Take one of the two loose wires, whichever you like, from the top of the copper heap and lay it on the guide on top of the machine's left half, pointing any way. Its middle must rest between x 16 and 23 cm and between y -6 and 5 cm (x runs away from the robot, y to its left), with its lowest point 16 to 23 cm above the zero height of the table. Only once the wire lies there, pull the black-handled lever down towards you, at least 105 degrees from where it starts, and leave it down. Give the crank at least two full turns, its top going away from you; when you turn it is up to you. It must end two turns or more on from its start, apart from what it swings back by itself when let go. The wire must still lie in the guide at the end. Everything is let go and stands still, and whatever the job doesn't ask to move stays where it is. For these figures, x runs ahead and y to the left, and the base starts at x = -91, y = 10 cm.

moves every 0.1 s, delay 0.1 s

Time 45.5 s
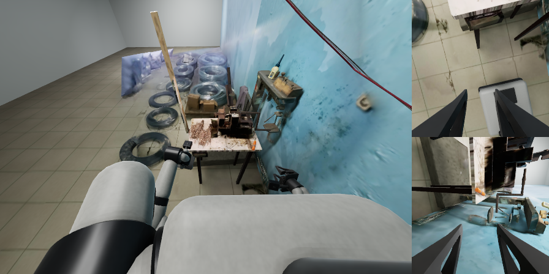C546 R593652328482541589502409542050e606585214 L472654341508591540598500479039e455607246

B518494500
B518494500
B518494500
B519494500
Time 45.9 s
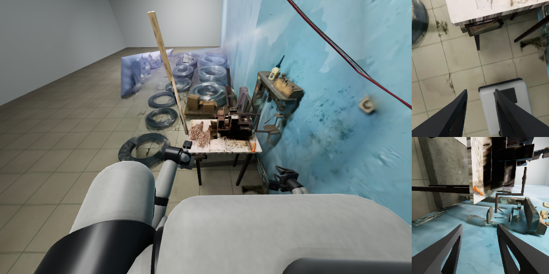C546 R594651332482541589502409542050e608584217 L474653344508591540598500479039e456607249

B519494500
B519494500
B518494500
B518494500
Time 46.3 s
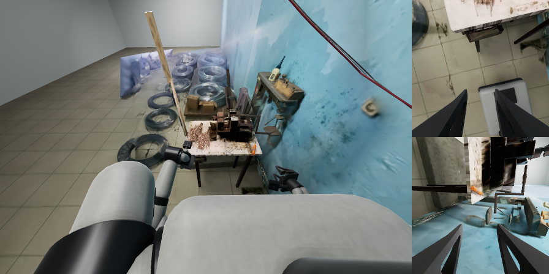C546 R592652336481541589501409542050e607585221 L471654347508591540598500480039e455608252

B518494500
B518494500
B519494500
B519494500
